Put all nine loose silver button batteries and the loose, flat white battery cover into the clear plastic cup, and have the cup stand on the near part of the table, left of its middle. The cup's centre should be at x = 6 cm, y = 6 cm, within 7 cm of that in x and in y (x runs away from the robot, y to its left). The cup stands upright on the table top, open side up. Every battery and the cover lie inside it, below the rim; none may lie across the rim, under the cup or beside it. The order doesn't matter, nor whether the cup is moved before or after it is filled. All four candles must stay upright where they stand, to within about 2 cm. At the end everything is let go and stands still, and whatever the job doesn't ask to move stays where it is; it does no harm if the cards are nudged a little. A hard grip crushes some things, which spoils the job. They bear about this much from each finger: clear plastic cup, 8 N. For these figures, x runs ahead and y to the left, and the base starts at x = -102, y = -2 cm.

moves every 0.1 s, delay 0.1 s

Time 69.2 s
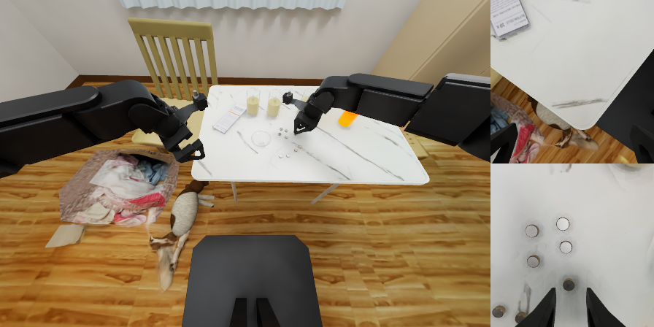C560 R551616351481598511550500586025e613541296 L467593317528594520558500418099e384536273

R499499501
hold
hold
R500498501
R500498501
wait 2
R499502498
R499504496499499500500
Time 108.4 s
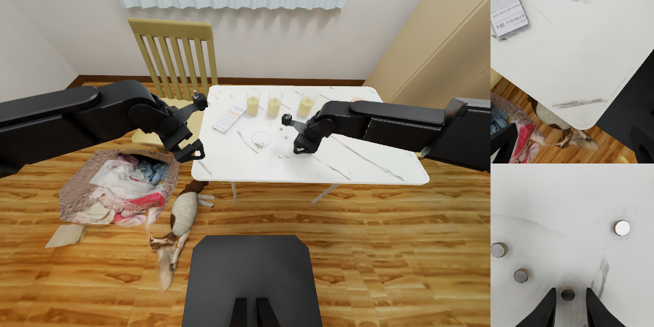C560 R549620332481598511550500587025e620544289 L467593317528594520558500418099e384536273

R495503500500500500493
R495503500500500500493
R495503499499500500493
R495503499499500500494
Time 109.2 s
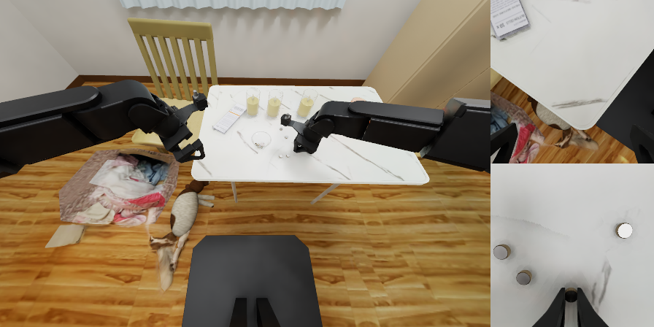C560 R548620331481598511549500587010e620544289 L467593317528594520558500418099e384536273

R497502500500500500495
R497502500500500500506
R497496499
R497491499
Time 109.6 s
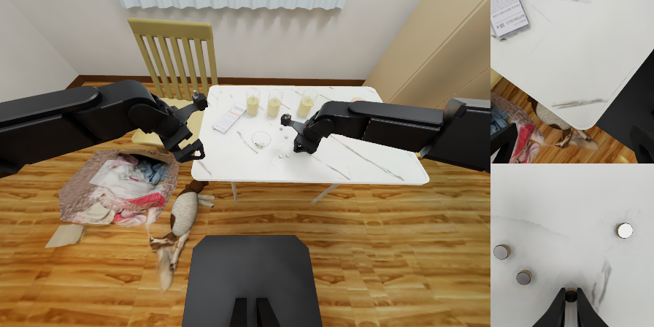C560 R548620332481598511550500587010e620544289 L467593317528594520558500418099e384536273

R493481499
R490472501
R482467504501498503500
R477466506502498503500
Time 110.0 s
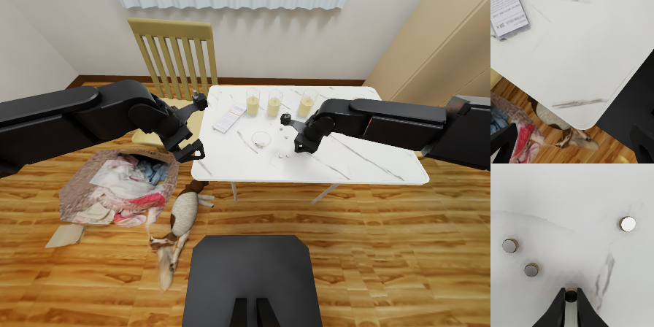C560 R548617330484598508550501586010e620543290 L467593317528594520558500418099e384536273

R478474506502498502500
R477482502501497503500
R481486501501498503500
R484486502501498502500
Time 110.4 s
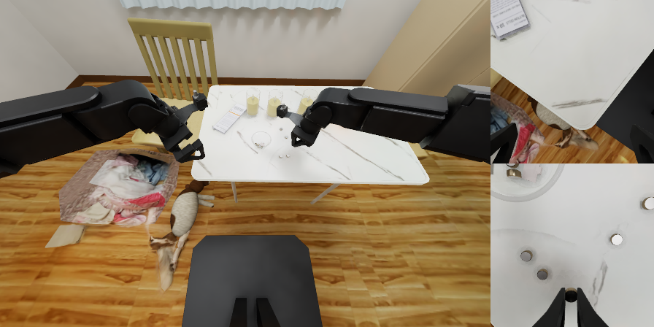C560 R544612332484598509551501586010e618542292 L467593317528594520558500418099e384536273

R485486502501497503500
R486487502501498503500
R491489502
R490489501501498503500
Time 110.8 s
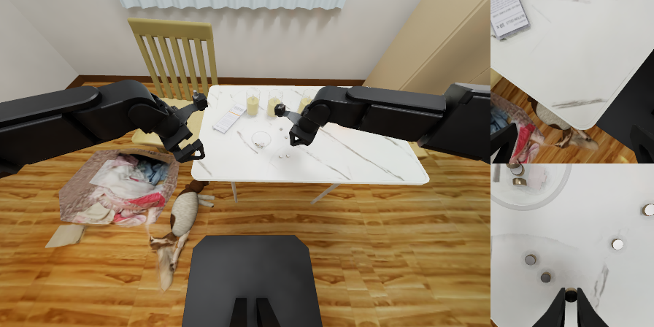C560 R543611332484598508550501586010e617541292 L467593317528594520558500418099e384536273

R490489501501498502500
R491489502
R492492501502498502500
R495496499
R499499499
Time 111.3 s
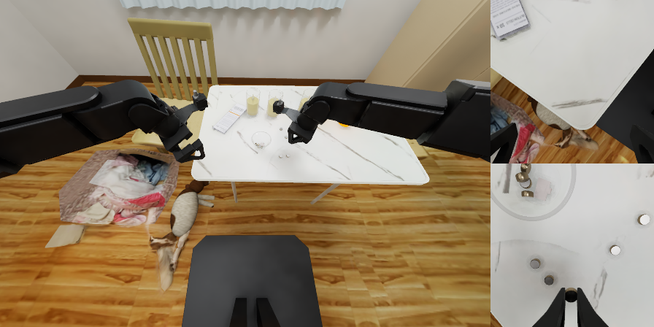C560 R541609332482598509549501587010e617541293 L467593317528594520558500418099e384536273

hold
hold
R489498502
R478497504
R465495506
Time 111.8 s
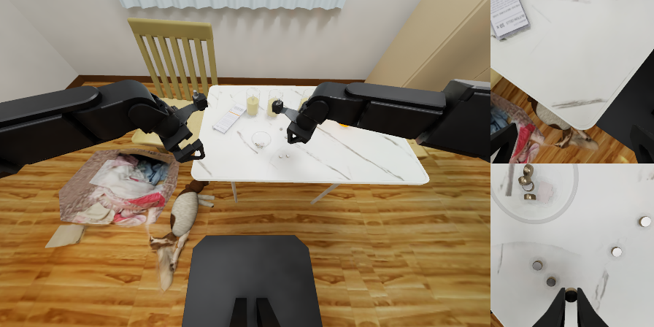C560 R539608332482598509549501587010e615541294 L467593317528594520558500418099e384536273

R463494508
R475496508
R475498509
R472500510
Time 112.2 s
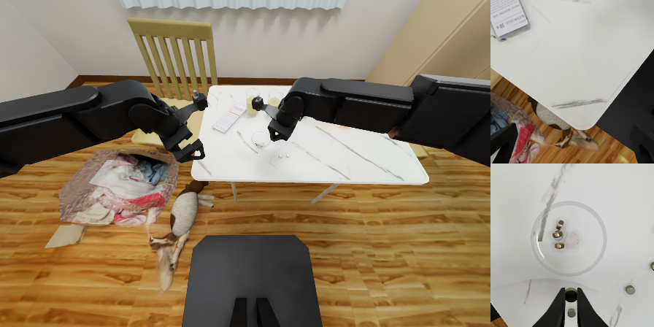C560 R525606333481598509548501588010e605543300 L467593317528594520558500418099e384536273

R474500508
R483514505e481500510
R492529507e484506506
R501532504499502497500
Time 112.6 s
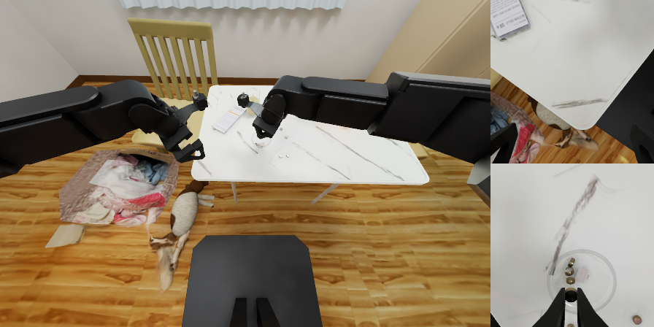C560 R515607336479597511548501588010e598544304 L467593317528594520558500418099e384536273

R501526501
R505520499498500497514
R505513500498500497510
R503499503500501498505
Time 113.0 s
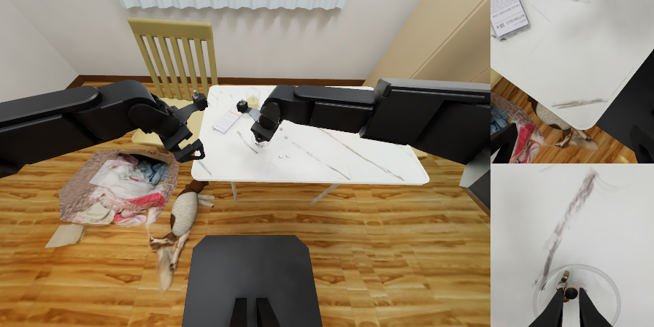C560 R514613338480597510549501587016e595546305 L467593317528594520558500418099e384536273

R503489504
R507479505
R513470507
R526480510501500501507
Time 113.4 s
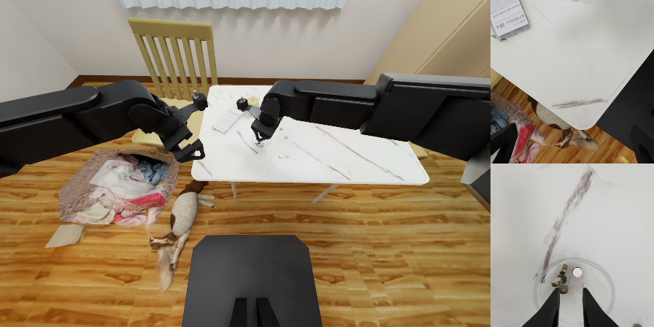C560 R515609338482598509549501587019e596543305 L467593317528594520558500418099e384536273

R540495512501501500507
R533505507499503499505
R530508506499503499500
R533510507
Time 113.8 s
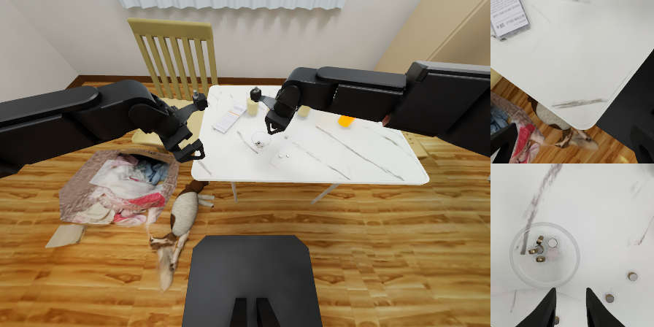C560 R525605340481598510547501588025e603539303 L467593317528594520558500418099e384536273

R532509508499503498500
R535512510499505498500
R529514507
R531514507499503498500
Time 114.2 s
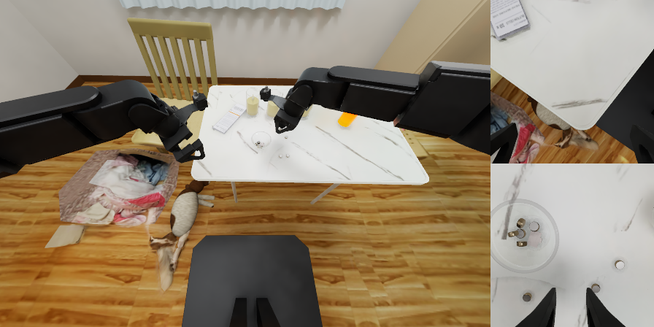C560 R532606343480597510547501588025e608538300 L467593317528594520558500418099e384536273

R528519506499503498500
R519521503
R516522502499502497500
R515520501499502497500
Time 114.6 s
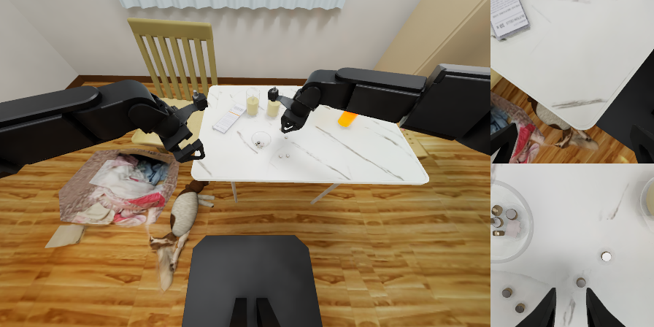C560 R537609346479597511547501588025e610539299 L467593317528594520558500418099e384536273

R513518500499502498500
R512516499499502498500
R511517499498501497500
R511517499498501497500
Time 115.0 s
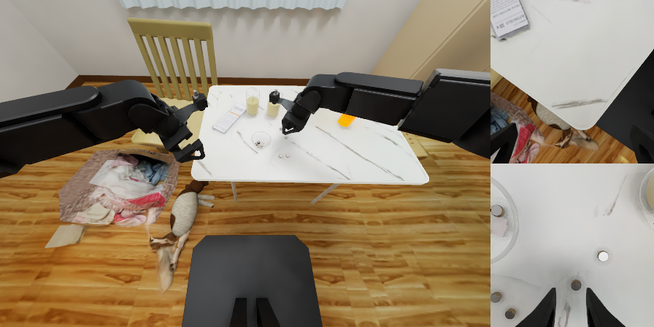C560 R539612347479597511548501588025e610540298 L467593317528594520558500418099e384536273

R510518500499501497500
R507517498
R506514497
R504511497
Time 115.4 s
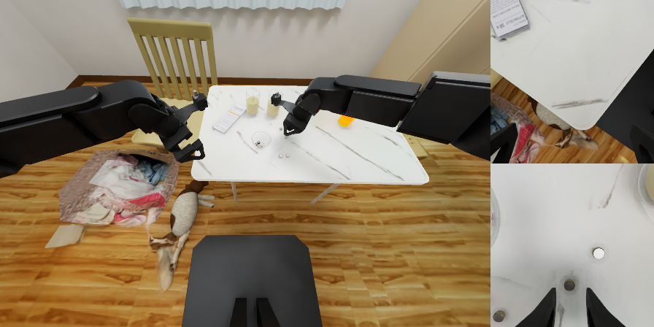C560 R541614347480597511549500587025e610541298 L467593317528594520558500418099e384536273

R504510497
R504510497
R504510497
R502508497
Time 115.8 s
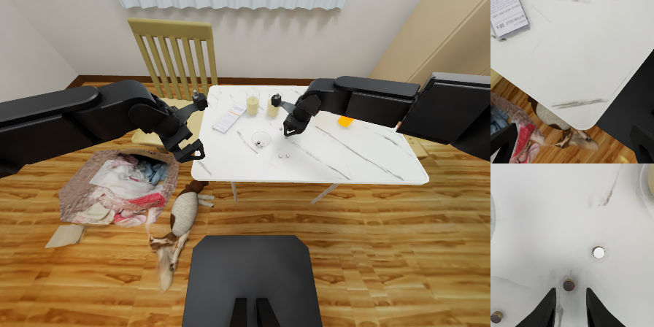C560 R541615347481598511549500587025e610541298 L467593317528594520558500418099e384536273

R501504499
hold
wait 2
R499504499
R498506498
